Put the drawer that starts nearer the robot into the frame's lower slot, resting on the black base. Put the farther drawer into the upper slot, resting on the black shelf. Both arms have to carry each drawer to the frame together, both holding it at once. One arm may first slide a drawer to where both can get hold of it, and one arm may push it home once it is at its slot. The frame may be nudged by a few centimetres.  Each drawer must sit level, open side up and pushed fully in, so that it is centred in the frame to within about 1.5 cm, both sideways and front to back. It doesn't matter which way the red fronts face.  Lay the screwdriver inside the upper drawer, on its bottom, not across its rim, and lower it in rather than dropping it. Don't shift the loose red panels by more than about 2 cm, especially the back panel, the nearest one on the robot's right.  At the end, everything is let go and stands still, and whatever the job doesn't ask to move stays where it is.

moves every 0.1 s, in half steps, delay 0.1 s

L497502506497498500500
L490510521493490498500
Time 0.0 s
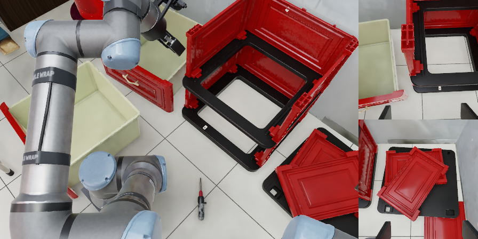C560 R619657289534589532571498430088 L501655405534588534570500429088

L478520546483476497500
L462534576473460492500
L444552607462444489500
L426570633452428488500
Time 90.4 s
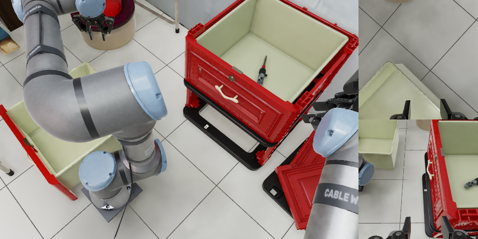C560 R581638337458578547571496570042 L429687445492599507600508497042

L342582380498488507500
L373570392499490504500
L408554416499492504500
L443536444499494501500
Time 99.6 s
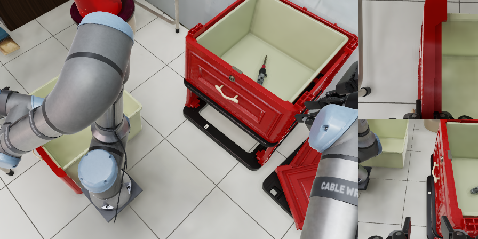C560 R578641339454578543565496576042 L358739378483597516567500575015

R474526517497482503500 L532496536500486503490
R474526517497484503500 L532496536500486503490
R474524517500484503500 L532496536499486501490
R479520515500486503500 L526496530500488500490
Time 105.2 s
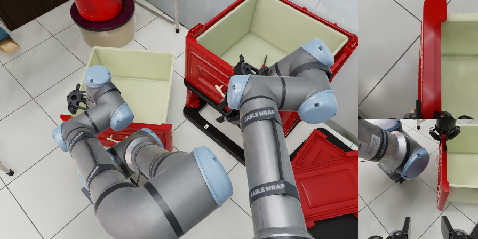C560 R535681361436576495499506600042 L429739382477597501506500600015

R463534508501492499500 L530496482500492503490
R463534508500492497500 L530496482501492501490
R463536508500494497500 L529496484500492500490
R463536508 L527498485500492500490
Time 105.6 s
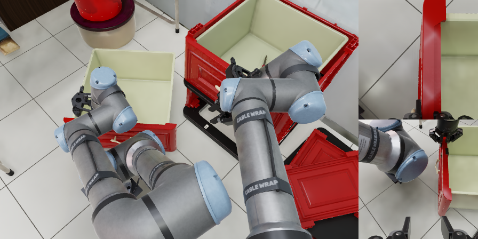C560 R530685362436577493496505600042 L433739380476597500502500600015

R463536508501496499500 L524498485500494500490
R465536506 L523498486501494501490
R465536506501496499500 L523496486501494501490
R465536506 L523496486500494503490
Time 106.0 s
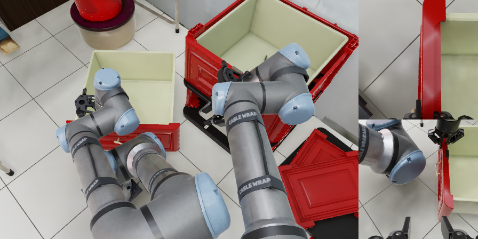C560 R526689363437577492494505600042 L436739378477597499499501600015

R465536506501496499500 L523496486500494503490
R465536506 L521496485500494503490
R463536505501496499500 L521496485
R463536505 L520496486501494501490
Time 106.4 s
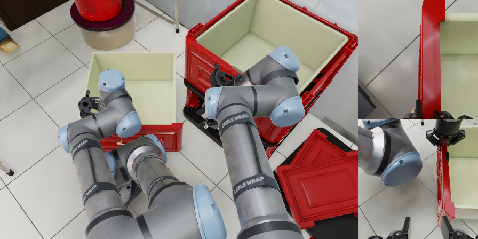C560 R522693364437577492492504600042 L439739377476597499497501600015

R463536505501496499500 L520496486
R465536506 L519496488
R465536506501496499500 L519498488500494500490
R465536506 L519498485
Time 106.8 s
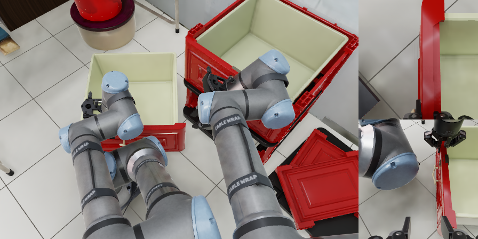C560 R517697364438578491491504600042 L442739375476597498495500600015

R465536506501496499500 L519498485
R465536506 L519496485501494501490
R465536506501496499500 L519496485
R465536506 L519496488
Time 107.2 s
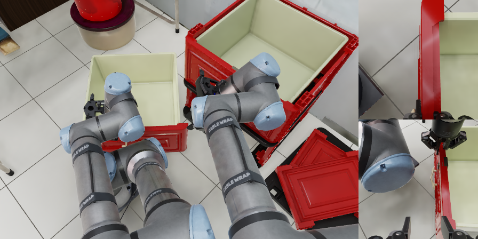C560 R513701365438578491490503599042 L444739373477597498493501600015

R465536506 L517496486501496501490
R465538506501496499500 L516496488
R465538506 L517498486501496501490
R465538506 L517498486500496503490
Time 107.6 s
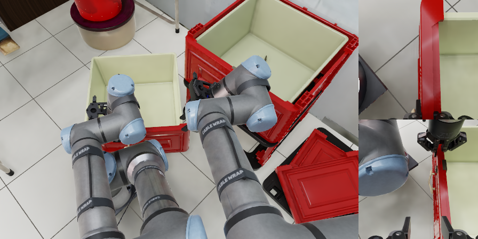C560 R509705366439578491488503599042 L447739371477597498491500600015

R465538506503498497500 L517498486500494503490
R465536506 L516498488
R465536506503498497500 L516496488
R466536505 L517496486500496500490
